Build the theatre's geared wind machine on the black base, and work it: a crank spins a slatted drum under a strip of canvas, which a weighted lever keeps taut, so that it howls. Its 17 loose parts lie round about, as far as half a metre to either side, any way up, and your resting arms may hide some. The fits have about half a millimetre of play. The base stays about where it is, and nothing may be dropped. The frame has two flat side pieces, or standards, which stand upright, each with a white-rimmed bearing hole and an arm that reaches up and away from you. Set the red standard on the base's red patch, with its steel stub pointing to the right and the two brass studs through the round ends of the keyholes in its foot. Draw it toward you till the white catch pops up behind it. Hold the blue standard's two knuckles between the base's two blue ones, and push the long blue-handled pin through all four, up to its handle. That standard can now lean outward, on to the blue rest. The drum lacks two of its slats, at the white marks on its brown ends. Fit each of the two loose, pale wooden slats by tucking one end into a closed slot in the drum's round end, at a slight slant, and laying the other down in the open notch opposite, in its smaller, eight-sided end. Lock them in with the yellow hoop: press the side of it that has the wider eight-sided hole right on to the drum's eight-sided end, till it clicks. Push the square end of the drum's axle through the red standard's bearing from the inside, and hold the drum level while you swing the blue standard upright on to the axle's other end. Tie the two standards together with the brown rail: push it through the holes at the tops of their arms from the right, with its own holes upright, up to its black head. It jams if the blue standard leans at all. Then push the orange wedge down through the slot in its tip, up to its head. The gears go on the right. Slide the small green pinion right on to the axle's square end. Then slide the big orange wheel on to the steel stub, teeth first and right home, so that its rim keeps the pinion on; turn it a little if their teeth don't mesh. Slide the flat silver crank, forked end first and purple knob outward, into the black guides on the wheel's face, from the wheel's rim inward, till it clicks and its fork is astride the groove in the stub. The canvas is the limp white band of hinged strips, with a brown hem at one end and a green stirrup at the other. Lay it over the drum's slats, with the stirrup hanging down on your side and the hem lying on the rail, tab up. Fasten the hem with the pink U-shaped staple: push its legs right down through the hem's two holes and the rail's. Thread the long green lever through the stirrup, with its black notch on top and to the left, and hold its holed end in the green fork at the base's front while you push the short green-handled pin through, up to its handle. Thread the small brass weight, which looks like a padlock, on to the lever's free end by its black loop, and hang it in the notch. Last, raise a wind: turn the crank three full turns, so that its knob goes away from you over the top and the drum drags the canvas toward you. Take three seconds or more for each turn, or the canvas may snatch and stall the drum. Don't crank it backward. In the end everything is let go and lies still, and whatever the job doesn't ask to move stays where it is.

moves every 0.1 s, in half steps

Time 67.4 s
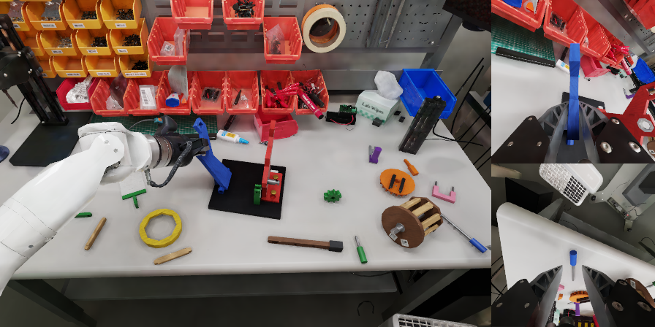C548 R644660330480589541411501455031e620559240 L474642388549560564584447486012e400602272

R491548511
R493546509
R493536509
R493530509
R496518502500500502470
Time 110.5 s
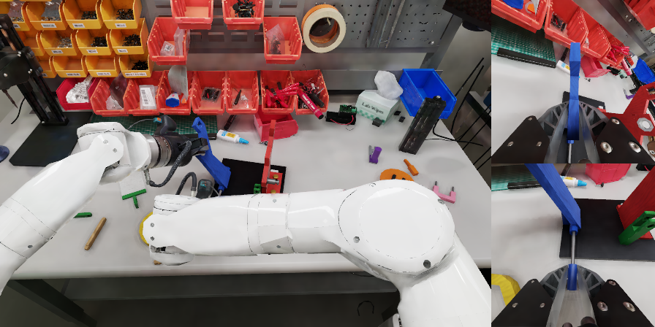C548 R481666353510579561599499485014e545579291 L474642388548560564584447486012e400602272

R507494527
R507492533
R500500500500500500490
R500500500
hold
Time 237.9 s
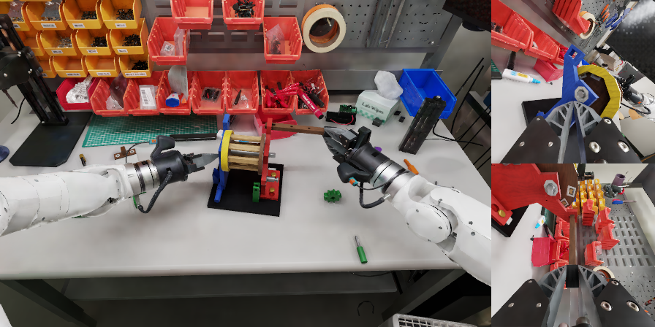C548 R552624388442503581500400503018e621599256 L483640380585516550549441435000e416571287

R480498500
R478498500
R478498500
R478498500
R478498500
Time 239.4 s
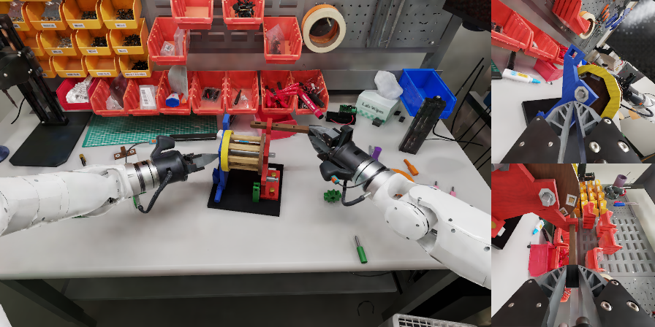C548 R543624390442503581500400503018e618600260 L483640380585516550549441435000e416571286

R476498500
R500500500500500500490
R500500500
hold
hold
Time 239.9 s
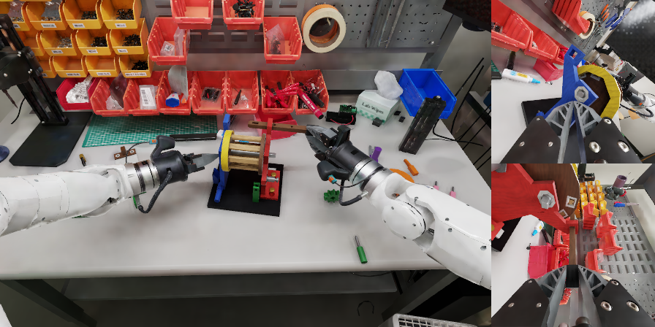C548 R541624390442502581500400503018e618600260 L483640380585516550549441435000e416571287

hold
R494500501
R488500503
R488500503
R488498501
R486500501
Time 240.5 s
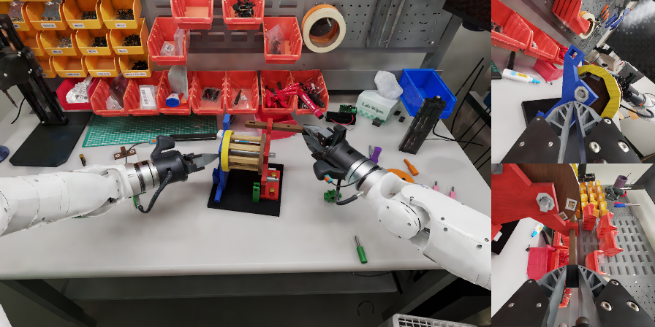C548 R539624390442503581500400503018e617600261 L483640380585516550549441435000e416571287

R486500501
R486500501
R486498501
R486498501
R484498502
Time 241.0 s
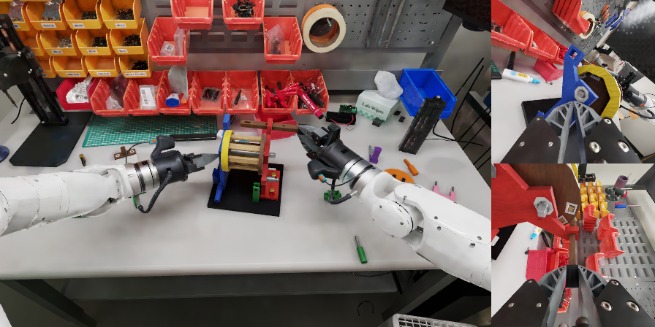C548 R536624391442503582500400503018e616600263 L483640380585516550549441435000e416571287

R482498502
R484498502
R484498502
R484498502
R484498502
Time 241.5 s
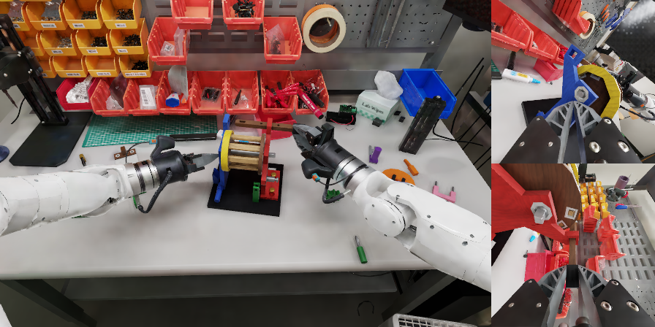C548 R533624391442503582500400503018e615601264 L483640380585516550549441435000e416571287

R484498502
R482498500
R484498500
R482498500
R500500500
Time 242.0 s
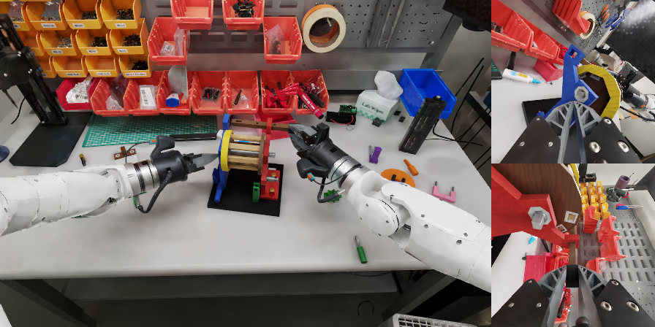C548 R530624392442503582500400503018e614601266 L483640380585516550549441435000e416571287

R500500500
hold
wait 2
R494500501
R488498501
R490498501
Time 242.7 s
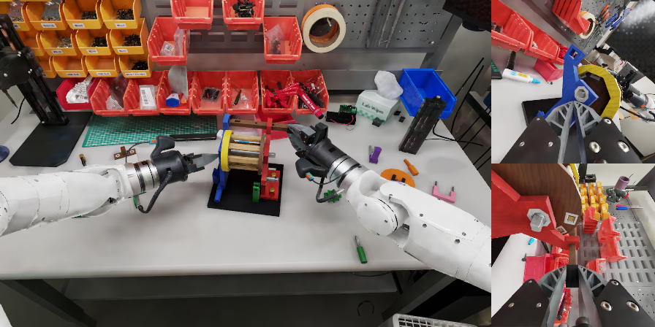C548 R530624392442503582500400503018e613601266 L483640380585516550549441435000e416571287

R492498499
R492498499
R490498501
R488498501
R484498502
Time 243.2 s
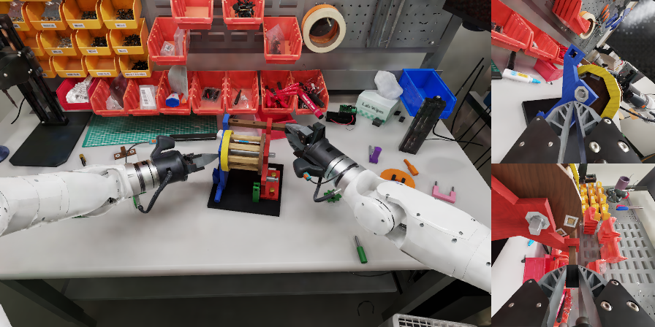C548 R528624392442503582500400503018e613601267 L483640380585516550549441436000e416571287

R482498502
R500500500
R500500500
hold
hold
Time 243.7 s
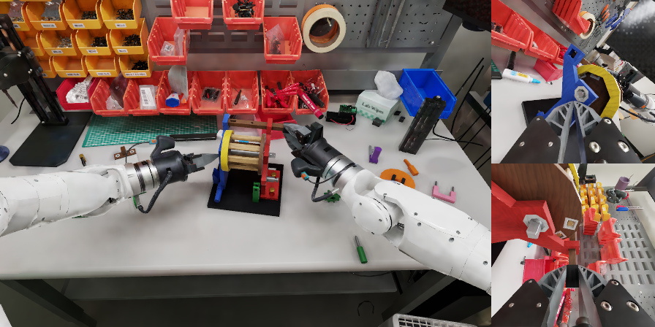C548 R527624392442503581500400503018e612601267 L483640380585516550549441436000e416571286

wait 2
R494500501
R488498501
R488498499
R500500500
R500500500
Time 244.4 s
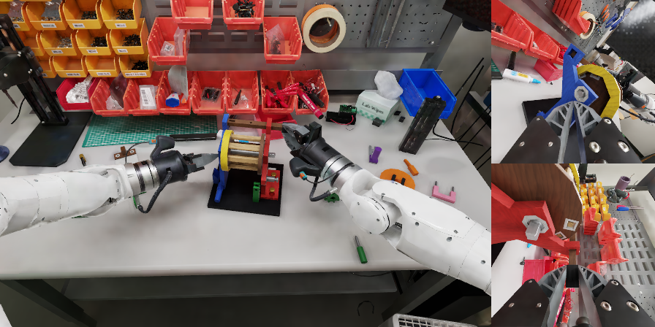C548 R526624393442503582500400503018e612602268 L483640380585516550549441435000e416571286

hold
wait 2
R494500501
R488498499
R488498499
R488498499
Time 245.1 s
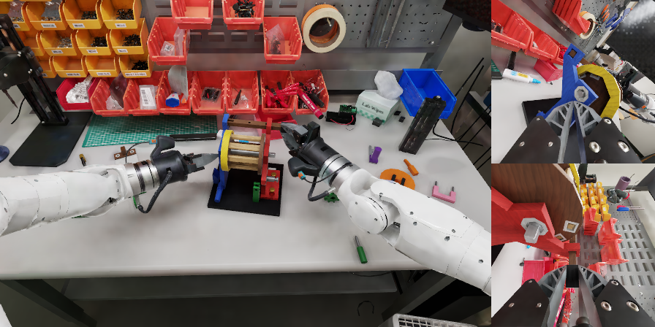C548 R525624393442503582500400503018e611602269 L483640380585516550549441436000e416571286

R484498500
R484498500
R484498500
R482498500
R486500499
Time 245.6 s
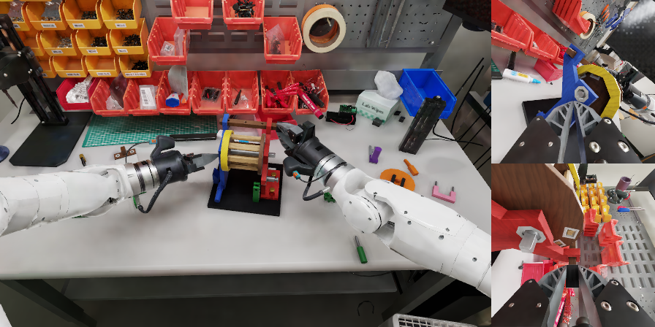C548 R523624393442503582500400503018e610602270 L483640380585516550549441436000e416571286

R486498499
R484498500
R484498500
R484498498
R500500500
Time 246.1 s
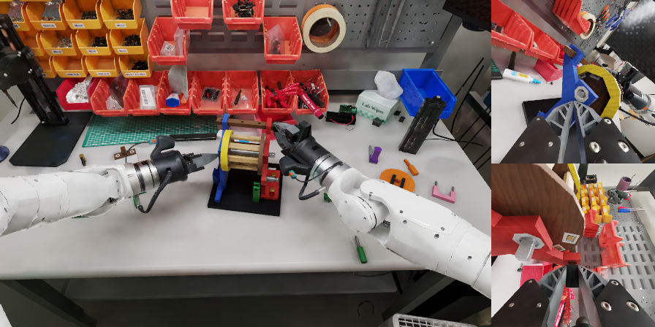C548 R521624393442503582500400503018e609602271 L483640380585516550549441436000e416571286

R500500500
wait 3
R498500498
R496498498
R494498499
R492498499
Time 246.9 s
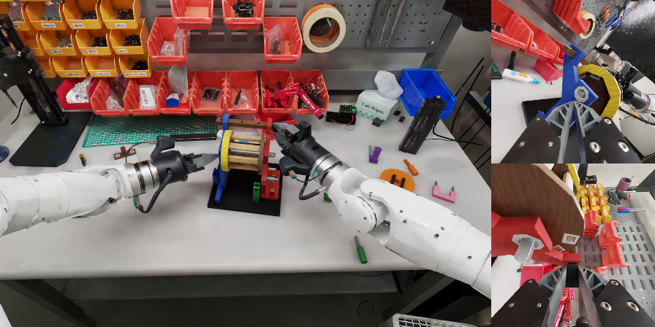C548 R521624393442503582500400503018e609602271 L483640380585516550549441435000e416571287

R490498497
R490498497
R492500497
R492500497
R494498497
R494498497
R494500497
R494500499
R494500499
R496500498
R496500498
R496500498
R496500498500500500514 L492500501
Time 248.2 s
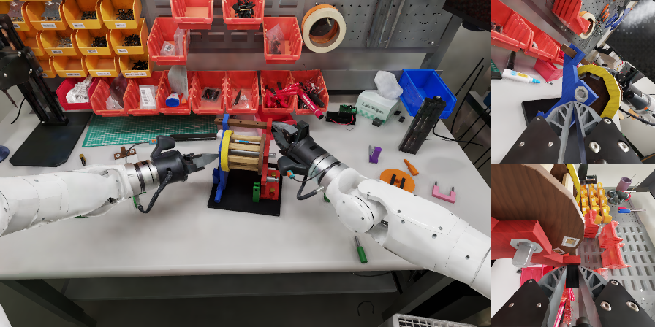C548 R520624393442503582500400503018e609602271 L483640380585516550549441435000e416571286

R496500498500500500510 L484500504
R498500498500500500507 L470498499
R508500503 L455498496
R516500496 L443496494
R521500490 L445496489
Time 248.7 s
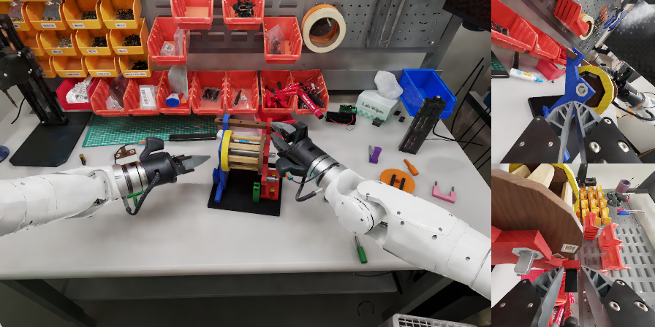C548 R519624392442502581500400503027e609602271 L476639378586516548548441435000e413571284

R523500488 L451496491
R517502492 L465498495
R519502490 L482500500
R521502486 L488500503
R521502486 L490500503
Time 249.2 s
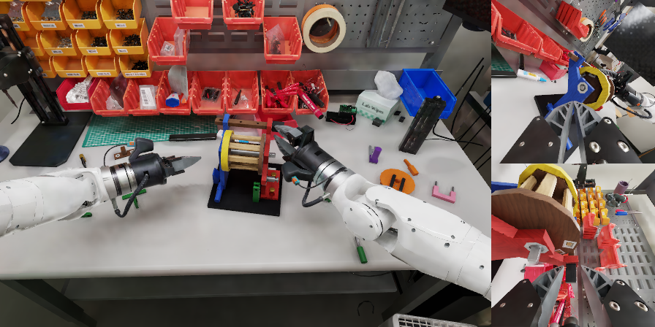C548 R522624388441502581500400503027e612602267 L472638376586516549548441435000e411571282

R519502488 L490502503
R517502490 L492502503
R519502490 L492502503
R517502490 L494502503
R516502494 L496500502
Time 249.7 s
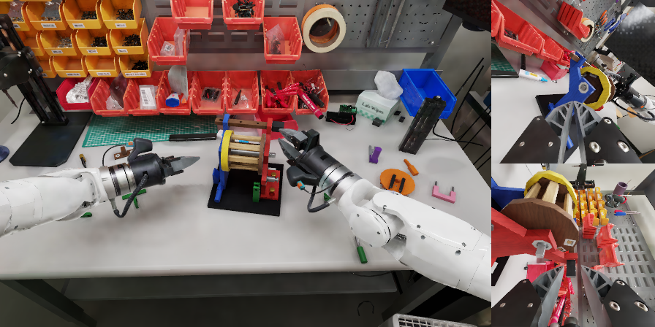C548 R524624385442502581500400503027e614601265 L471638376585516549549441435000e411571282

R512502499
R510502501
R508502501
R506502501
R504502502
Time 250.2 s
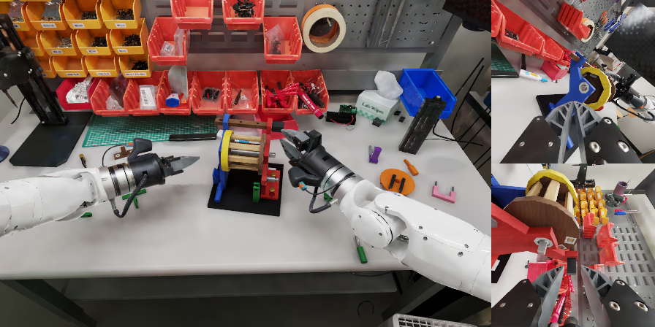C548 R525624385442503581500400503027e615601264 L471638376585516550549441435000e411571282

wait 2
R530510501499504486500
R559520502495508474500
R557510504496506478500
R555506503498504478500
R562514502495506472500
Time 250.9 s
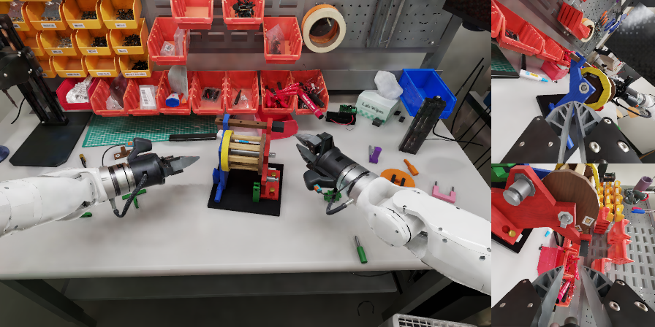C548 R537629385448517584480402507027e619597259 L471638376585516550549441435000e411571282

R553510503496506478500
R553506503496504478500
R560516502495502472500
R555510505496502478500
R555510505496502478500
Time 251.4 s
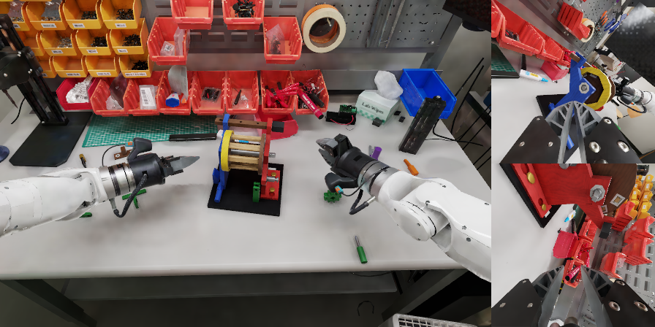C548 R551634386455531584460409513027e621593255 L471638376585516550549441435000e411571282

R563514504493502473500
R555510505496504480500
R555508505496502480500
R562520502491500473500
R557508506494502479500
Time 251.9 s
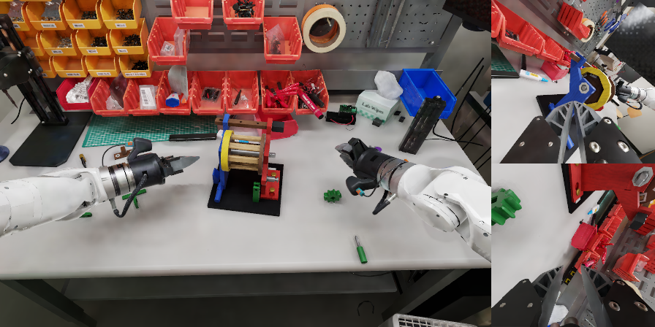C548 R565639386464545582442421519027e622590253 L471638376585516550549441435000e411571282

R555506507494500479500
R563516504491498473500
R555510505494500479500
R551510505494498479500
R560516502489496473500
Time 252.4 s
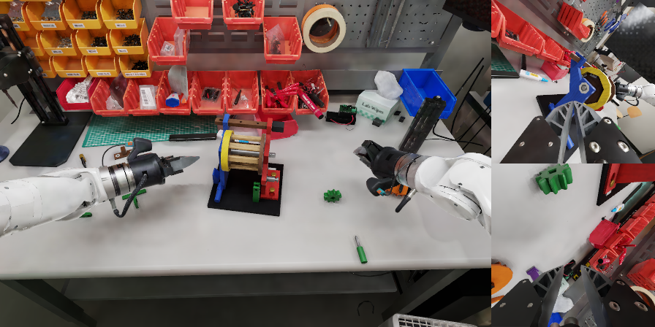C548 R580643386474558577426436523027e622587253 L471638376585516550549441435000e411571282

R551510505492498479500
R549508507492498481500
R557518504489496475500
R551510505492498479500
R549510503490496479500
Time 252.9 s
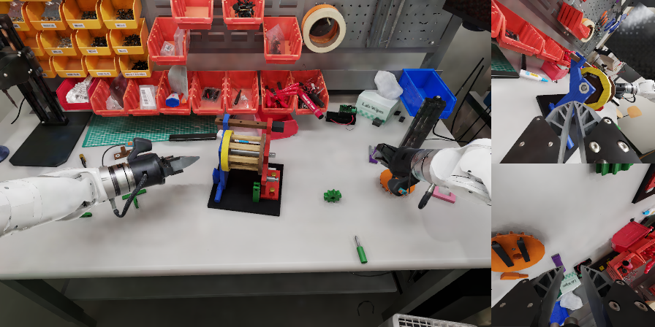C548 R593648386484569571415454526027e621584256 L471638376585516550549441435000e411571282

R559514504487494475500
R551510507492496481500
R547510505490496481500
R557518502485492475500e479480528
R547510507490494481500
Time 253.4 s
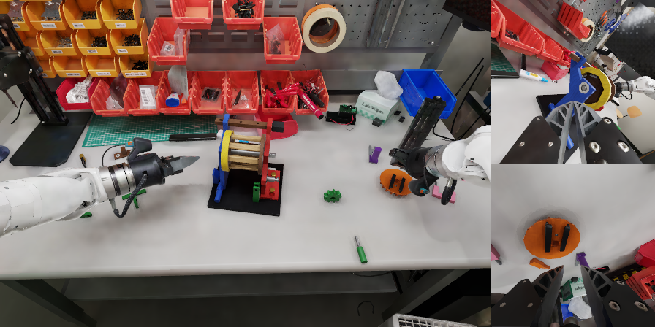C548 R608653386495578562407474525027e617582261 L471638376585516550549441435000e411571282

R547506507490496481500
R549510505488494481500
R547512505488494483500
R524508504493496491500
R518508502493496491500
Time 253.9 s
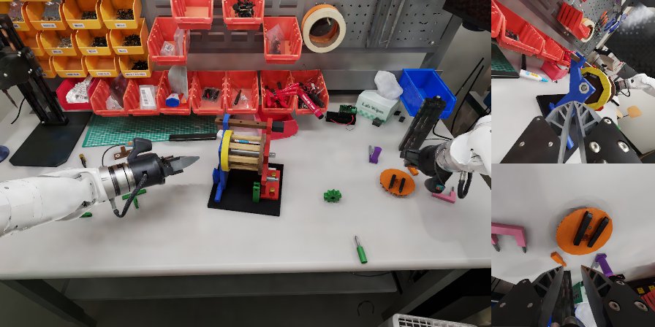C548 R619655387503583555403489522027e613580266 L471638377585516550549441435000e411571282

R520508502493496491500
R522508502493498491500
R516508500495498492500
R512506503495498494500
R510506501495498494500e483486516
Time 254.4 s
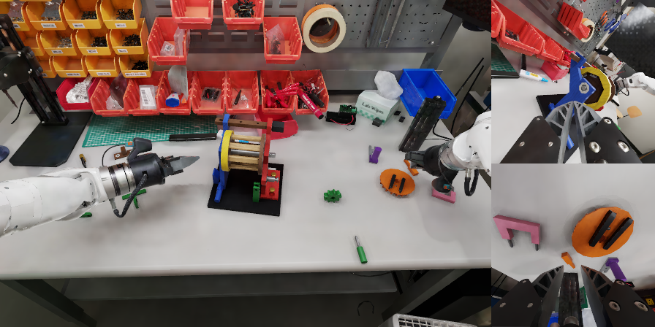C548 R624657387508585551402496521027e610580269 L471638377585516550549441435000e411571282

R510506501495498494500e481486516
R512498503497496492500
R511496505497498494500
R504498502
hold
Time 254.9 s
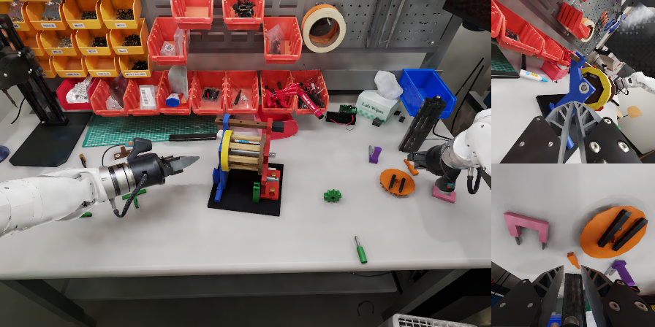C548 R626657387510586550402500520027e608579272 L471638377585516550549441435000e411571282

hold
hold
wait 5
R503520510
R504538520
R504544520
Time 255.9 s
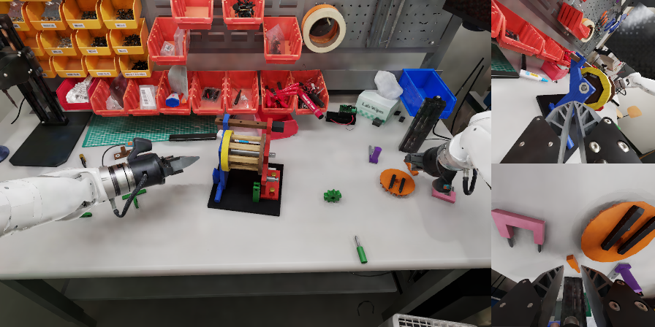C548 R627662389510586549402500520027e605582275 L471638377585516550549441435000e411571282

R502540520
R504532518
R501528514
R501514508500498500473
R500504504500498500473
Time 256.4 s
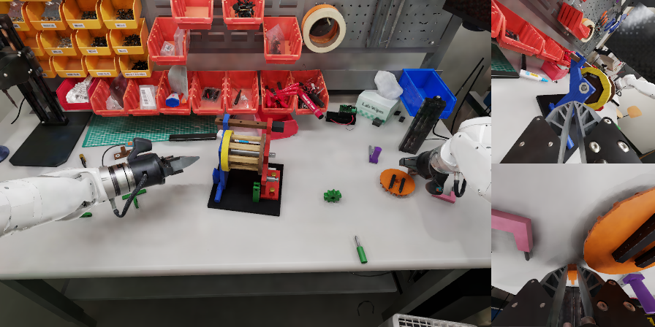C548 R627668393510586549402500519014e600587279 L471638377585516550549441435000e411571282

R502500502500500500487
R500500500500500500488
R500500500500500500488
hold
R502486498
R500472496
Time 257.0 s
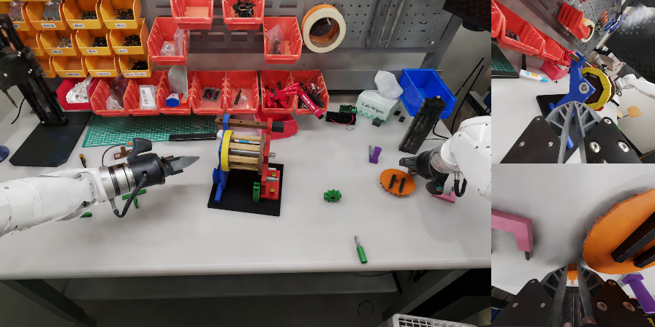C548 R627667392510587549402500519013e600586279 L471638377585516550549441435000e411571282

R501452490
R498442484e522446474
R501458490e512460483
R508478497
R504494500
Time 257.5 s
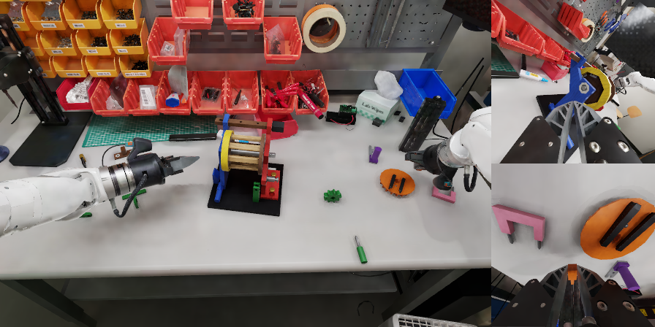C548 R626660390510587549402500519013e603579276 L471638377585516550549441435000e411571282

R502496502
R504496502
R502496502
hold
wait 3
L508484497513506511528
